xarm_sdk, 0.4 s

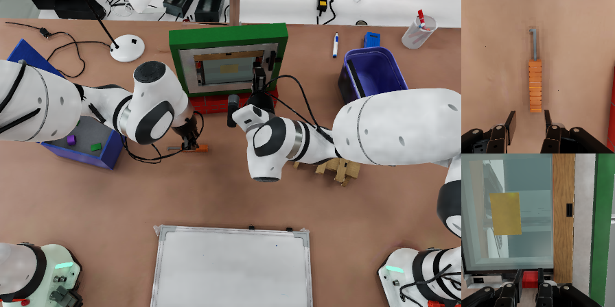R 561 -73 234, 100 6 0, 0 -1 100, 22. L 388 115 87, 0 -17 -98, 100 1 0, 38. Camera 0 2 927, 38 0 -93, 1 -100 1
right.set_servo_cartesian([560.9, -72.7, 233.5, 90.3, -0.5, 93.2])
right.set_gripper_position(210)
left.set_servo_cartesian([388.1, 114.6, 87.1, 180.0, 10.0, 90.8])
left.set_gripper_position(364)

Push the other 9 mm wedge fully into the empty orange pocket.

right.set_servo_cartesian([558.6, -78.0, 232.6, 90.4, -0.2, 93.0])
right.set_gripper_position(1)
left.set_servo_cartesian([388.2, 114.5, 87.2, 179.9, 10.0, 90.9])
left.set_gripper_position(360)
